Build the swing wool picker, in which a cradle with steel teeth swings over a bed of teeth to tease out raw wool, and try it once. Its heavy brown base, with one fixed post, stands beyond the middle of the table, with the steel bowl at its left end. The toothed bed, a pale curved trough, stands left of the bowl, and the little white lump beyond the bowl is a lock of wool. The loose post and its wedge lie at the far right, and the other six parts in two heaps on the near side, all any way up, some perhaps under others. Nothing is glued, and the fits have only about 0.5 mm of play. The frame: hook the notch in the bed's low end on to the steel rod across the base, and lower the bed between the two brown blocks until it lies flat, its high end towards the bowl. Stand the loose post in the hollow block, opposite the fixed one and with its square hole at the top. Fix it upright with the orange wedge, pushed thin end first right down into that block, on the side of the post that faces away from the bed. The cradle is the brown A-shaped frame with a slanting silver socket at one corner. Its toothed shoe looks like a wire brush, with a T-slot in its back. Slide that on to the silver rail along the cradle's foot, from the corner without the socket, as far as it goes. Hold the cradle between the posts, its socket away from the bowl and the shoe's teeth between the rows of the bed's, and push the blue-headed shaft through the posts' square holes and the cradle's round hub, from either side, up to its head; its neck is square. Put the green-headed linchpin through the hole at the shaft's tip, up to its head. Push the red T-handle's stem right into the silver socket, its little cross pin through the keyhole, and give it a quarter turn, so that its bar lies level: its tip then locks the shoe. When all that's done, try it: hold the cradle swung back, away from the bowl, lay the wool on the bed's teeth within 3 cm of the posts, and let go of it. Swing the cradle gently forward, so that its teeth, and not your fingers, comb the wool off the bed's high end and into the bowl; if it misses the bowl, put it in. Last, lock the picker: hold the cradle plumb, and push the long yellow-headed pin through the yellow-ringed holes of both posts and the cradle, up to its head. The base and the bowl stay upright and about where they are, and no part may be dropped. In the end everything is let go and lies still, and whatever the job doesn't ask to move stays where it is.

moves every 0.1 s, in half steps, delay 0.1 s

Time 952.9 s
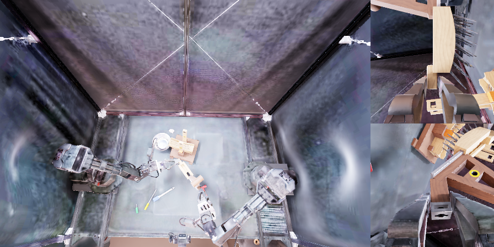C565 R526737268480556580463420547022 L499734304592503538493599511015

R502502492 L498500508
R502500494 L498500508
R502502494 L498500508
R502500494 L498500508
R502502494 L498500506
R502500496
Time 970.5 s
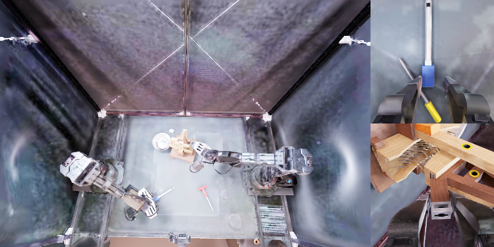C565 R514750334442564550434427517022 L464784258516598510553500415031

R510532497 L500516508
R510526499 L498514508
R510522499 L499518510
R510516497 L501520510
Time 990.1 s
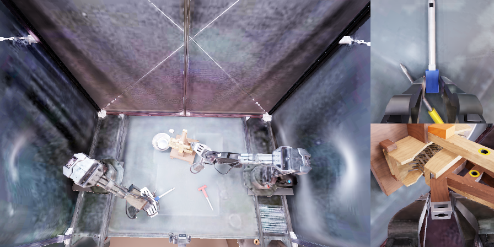C565 R515754334443565550432429517022 L465786259514598512550503414020

L500500500500500500490
L502478500
L504458500500498500490
L517432511500488498490
L531416518498480496490
L546402536498468494490
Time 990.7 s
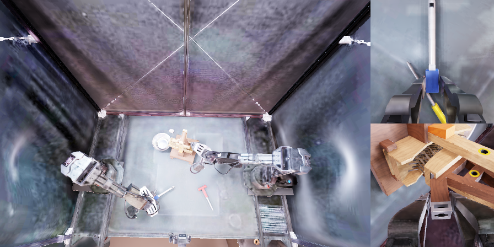C565 R515754334443565550432429517022 L466779262512598514555505416020

L553396547498460494490
L559388551498456492490
L557388555498456492490
L557386555498456492490
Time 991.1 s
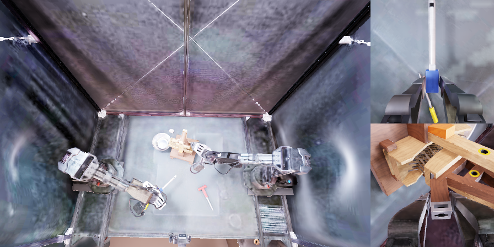C565 R515754334443565550432429517022 L474763271510598517574504433020

L557386555498456494490
L557386553498456494490
L555390555500456494490
L553404563500460494490
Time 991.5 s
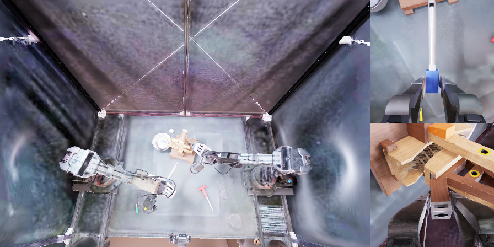C565 R515754334443565550432429517022 L484744282507598519591502459020

L550414571500466496490
L537440558500478496490
L524464535500488496490
L515480517
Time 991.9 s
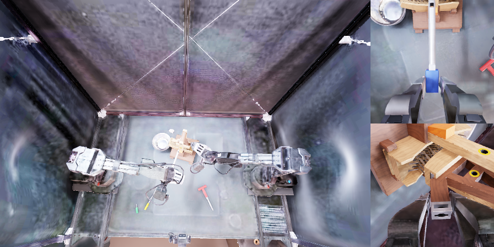C565 R515754334443565550432429517022 L489736292504598520596502472020

L513482511
L511482513
L511482517
L511484509
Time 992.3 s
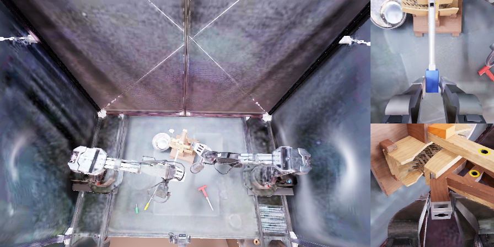C565 R515754334443565550432429517022 L490735294504598520596502472020

L508486504
L506486500
L506486500
L506486500
L506486500
